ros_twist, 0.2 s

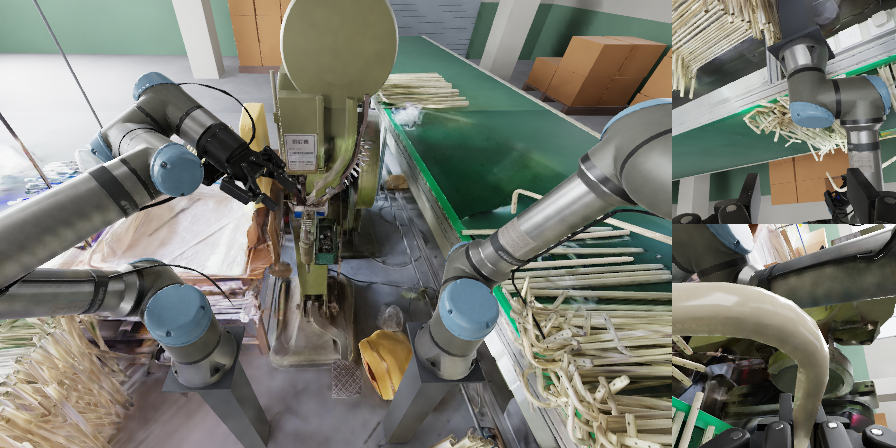R 15 -691 443, 56 76 -31, 37 10 92, 13. L 127 85 488, -37 -76 -53, 89 -46 3, 61. Camera -334 2 830, 74 -4 -67, -3 -100 2

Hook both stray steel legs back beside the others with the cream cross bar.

right_twist: {linear: {x: 0.109, y: 0.148, z: 0.174}, angular: {x: -0.30, y: 0.38, z: -0.07}}
right_gripper: {position: 0.000}
left_twist: {linear: {x: 0.000, y: 0.000, z: 0.000}, angular: {x: 0.00, y: 0.00, z: 0.00}}
left_gripper: {position: 0.061}
